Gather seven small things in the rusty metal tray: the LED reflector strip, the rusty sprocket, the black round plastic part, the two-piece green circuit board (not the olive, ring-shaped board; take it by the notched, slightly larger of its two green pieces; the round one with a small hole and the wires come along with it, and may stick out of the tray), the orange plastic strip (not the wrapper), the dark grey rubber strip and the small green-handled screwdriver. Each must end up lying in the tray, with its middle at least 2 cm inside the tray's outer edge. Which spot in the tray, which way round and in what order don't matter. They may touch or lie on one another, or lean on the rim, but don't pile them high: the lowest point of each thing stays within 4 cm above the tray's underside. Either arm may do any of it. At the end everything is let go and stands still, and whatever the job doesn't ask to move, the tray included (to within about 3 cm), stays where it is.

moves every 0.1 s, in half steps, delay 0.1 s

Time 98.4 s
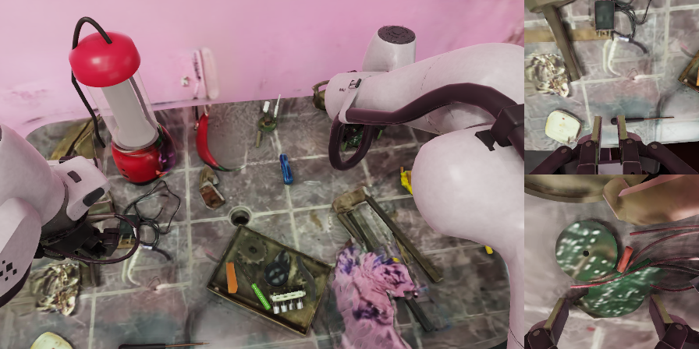C560 R560715399500600499593500538091e563586300 L428668307500600500600500507022e409549202

hold
hold
hold
hold
hold
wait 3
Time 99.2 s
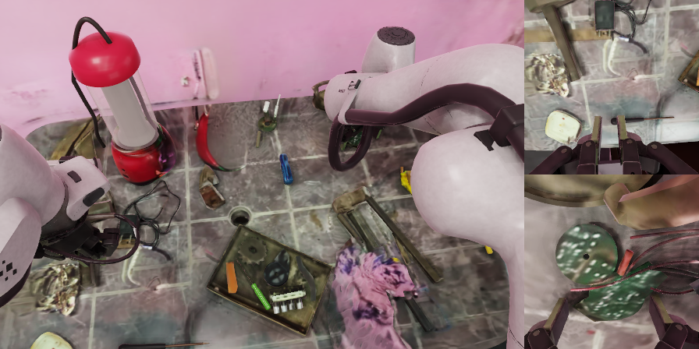C560 R559716400500600500593500538091e563586301 L428668307500600500600500507022e409549202

hold
hold
hold
R500498498498500500460
R500498498498500500460
R500498498498500500460
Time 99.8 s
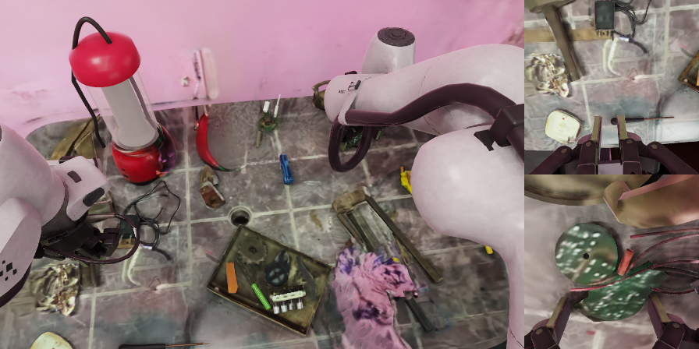C560 R559716400500600501593500538083e563586301 L428668307500600500600500507022e409549202

R502496496498500500460
R503500494498500500460
R503500494498500500460
R503476494498500500460
R503452494
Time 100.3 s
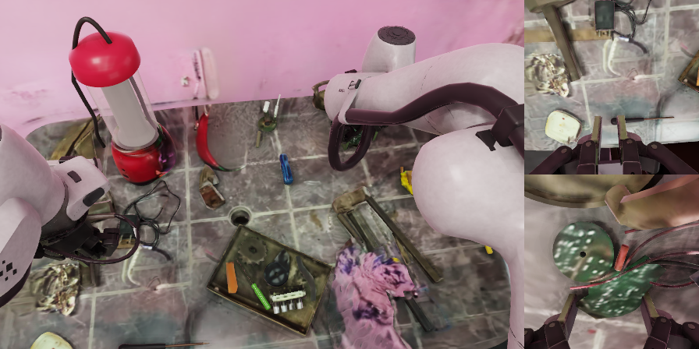C560 R559715400500600501593500538074e563585300 L428668307500600500600500507022e409549202

R499424490
R496402484
R487394465
R481396450
R469414429494500497490
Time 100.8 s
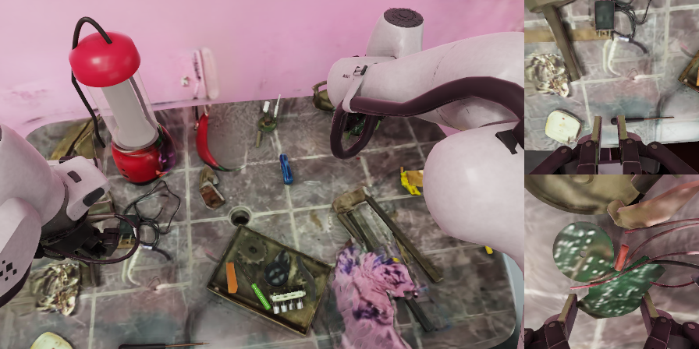C560 R558704401498600502593501538074e564580296 L428668307500600500600500507022e409549202

R460432414494500495490
R453454403494502495490
R451468397494502495490
R451478397497502494490
R455484401499502494490
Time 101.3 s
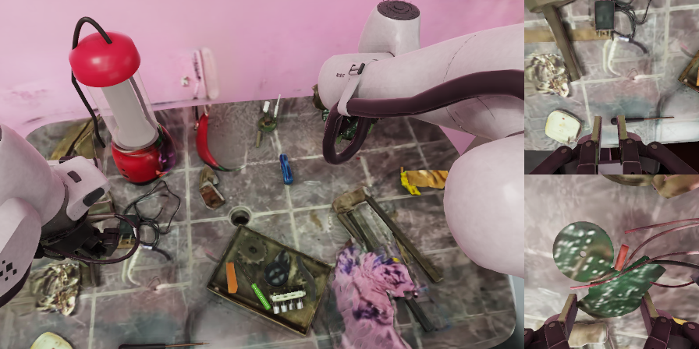C560 R549695389497600500592503539074e562570287 L428668307500600500600500507022e409549202

R457486404501504494490
R457486406501504494490
R457486407503504494490
R457486407503502494490
R457484407503502494490
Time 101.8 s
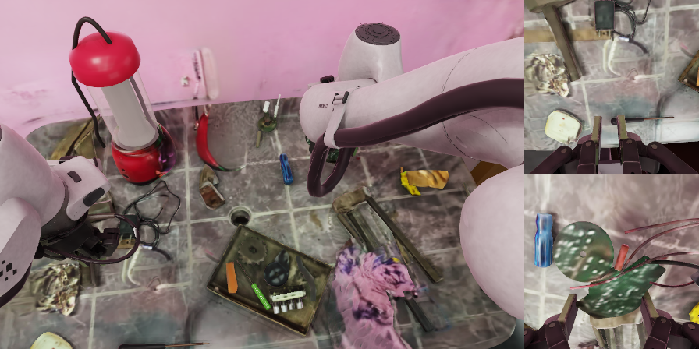C560 R539695373497600499592503539074e560563278 L428668307500600500600500507022e409549202

R458484410503502494490
R458484410503504494490
R458484412503504494490
R456486411503504494490
R456486413503502494490
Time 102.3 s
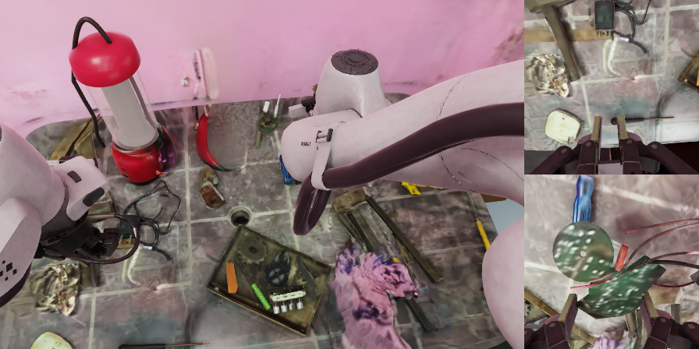C560 R528694358497600498592503539074e559558270 L428668307500600500600500507022e409549202

R456486413503502494490
R458486416505502494490
R458486416505504494490
R458486416504504496490
R456486415504504496490
